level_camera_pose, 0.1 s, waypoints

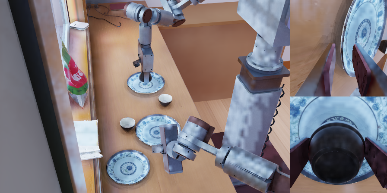R 0 813 1187, -1 100 -1, -17 0 98, 59. L 68 830 770, -12 68 72, -12 -73 67, 18. Camera 867, 0 62 79, 100 0 0
R500703547499600499483500598059 L517708443488568572488427567018

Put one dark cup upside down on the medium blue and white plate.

R500706547499600500483500598040 L516709444487568572488426567016
